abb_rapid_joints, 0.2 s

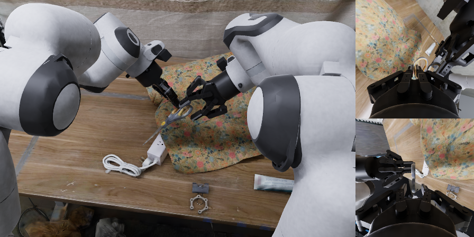R joints -11 14 16 -119 49 109 -64, 511 -43 234, -23 75 -62, -14 -66 -74, 45. L joints -24 17 13 -114 -53 119 26, 560 2 205, -10 -64 -76, -74 -46 49, 9. Camera -157 -96 953, 66 9 -75, 13 -99 0
T_ROB_R: MoveAbsJ [-11.1,13.5,15.8,-118.6,49.5,108.5,-64.5], vmax, fine, tool0;
T_ROB_R: g_MoveTo 44.5;
T_ROB_L: MoveAbsJ [-24.0,17.5,13.3,-113.9,-53.4,119.3,26.1], vmax, fine, tool0;
T_ROB_L: g_MoveTo 9.3;

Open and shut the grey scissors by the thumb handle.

T_ROB_R: MoveAbsJ [-10.8,13.7,15.7,-118.3,49.3,108.5,-64.2], vmax, fine, tool0;
T_ROB_R: g_MoveTo 40.7;
T_ROB_L: MoveAbsJ [-24.0,17.5,13.3,-113.9,-53.4,119.3,26.0], vmax, fine, tool0;
T_ROB_L: g_MoveTo 0.0;
